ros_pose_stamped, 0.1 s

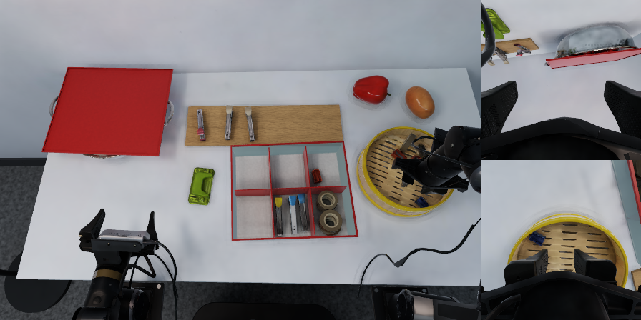R 262 -335 97, 1 0 -100, 37 93 0, 37. L 173 300 145, 93 3 -37, 2 99 12, 100. Camera 10 15 854, 38 6 -92, 2 -100 -5
right_pose: {position: {x: 0.2617, y: -0.3351, z: 0.0972}, orientation: {x: 0.191, y: 0.982, z: 0.000, w: 0.006}}
right_gripper: {position: 0.0373}
left_pose: {position: {x: 0.1726, y: 0.2995, z: 0.1448}, orientation: {x: 0.042, y: 0.828, z: 0.045, w: 0.558}}
left_gripper: {position: 0.0998}

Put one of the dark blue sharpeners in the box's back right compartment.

right_pose: {position: {x: 0.2837, y: -0.3935, z: 0.0980}, orientation: {x: 0.234, y: 0.972, z: -0.001, w: 0.005}}
right_gripper: {position: 0.0342}
left_pose: {position: {x: 0.1727, y: 0.2993, z: 0.1450}, orientation: {x: 0.042, y: 0.827, z: 0.044, w: 0.558}}
